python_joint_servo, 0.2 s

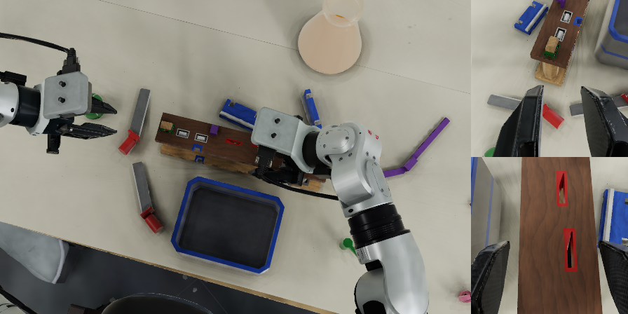R joints -68 -39 46 27 21 26 70, 334 -29 70, 2 69 -72, 100 -5 -2, 58. L joints -51 75 -31 15 -41 18 -72, 313 179 142, 18 -74 -65, -97 -26 2, 24. Camera 102 -44 918, 25 6 -97, 22 -98 0
right.servo_j([-1.181, -0.681, 0.810, 0.467, 0.359, 0.451, 1.222])
right.gripper.move(0.058)
left.servo_j([-0.890, 1.313, -0.537, 0.254, -0.714, 0.313, -1.260])
left.gripper.move(0.024)

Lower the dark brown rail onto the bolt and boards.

right.servo_j([-1.200, -0.757, 0.777, 0.419, 0.386, 0.457, 1.282])
